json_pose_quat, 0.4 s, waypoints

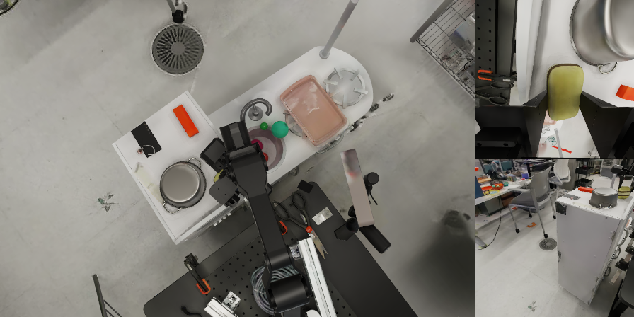R 395 -84 30, 15 14 -98, 95 25 18, 40. Camera 280 -25 1146, 12 -8 -99, -56 -83 0
{"arm": {"position": [0.395, -0.084, 0.030], "rotation": [0.017, 0.604, 0.790, 0.102], "gripper": 0.040}}

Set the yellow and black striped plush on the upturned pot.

{"arm": {"position": [0.401, -0.068, 0.096], "rotation": [0.026, 0.655, 0.748, 0.103], "gripper": 0.035}}
